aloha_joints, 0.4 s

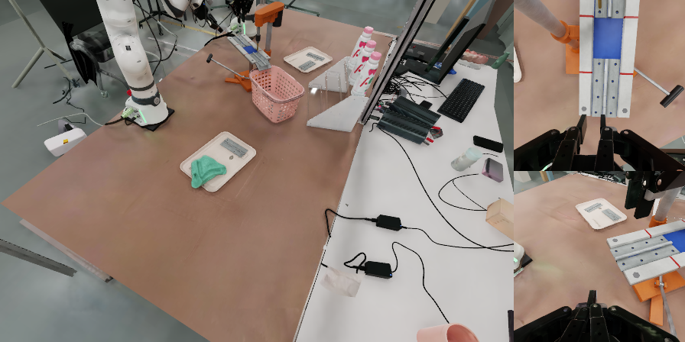R joints 53 6 42 -132 -74 139 114, 53 72 222, 55 44 -71, 62 -79 0, 0. L joints -21 -17 -45 -131 -13 117 -27, 180 88 296, 0 0 -100, -51 -86 -1, 23. Camera 845 -1154 858, -22 54 -81, 90 44 5
[-0.365, -0.301, -0.784, -2.284, -0.225, 2.039, -0.470, 0.26, 0.923, 0.104, 0.727, -2.302, -1.290, 2.425, 1.984, 0.00]

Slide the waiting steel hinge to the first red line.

[-0.374, -0.415, -0.687, -2.290, -0.262, 1.933, -0.395, 0.25, 0.892, 0.161, 0.693, -2.249, -1.354, 2.463, 1.946, 0.00]
